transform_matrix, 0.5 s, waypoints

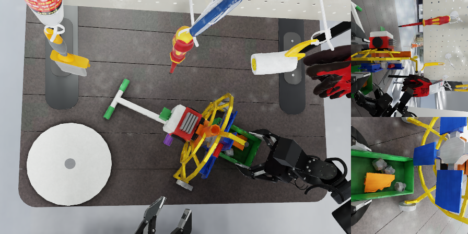R 466 -122 28, 29 58 -77, 90 -44 1, 76. L 353 83 169, 88 -47 -9, -48 -88 0, 48. Camera 446 212 856, 12 -19 -98, -1 -98 19
right matrix: 0.329 0.900 0.286 0.466 0.691 -0.435 0.576 -0.122 0.643 0.008 -0.766 0.028; gripper: 0.076
left matrix: 0.077 -0.476 0.876 0.353 -0.041 -0.880 -0.474 0.083 0.996 0.001 -0.088 0.169; gripper: 0.048

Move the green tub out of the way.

right matrix: 0.448 0.809 0.380 0.434 0.619 -0.588 0.521 -0.227 0.645 0.002 -0.764 0.035; gripper: 0.064
left matrix: 0.078 -0.475 0.877 0.353 -0.040 -0.880 -0.473 0.083 0.996 0.002 -0.087 0.169; gripper: 0.049
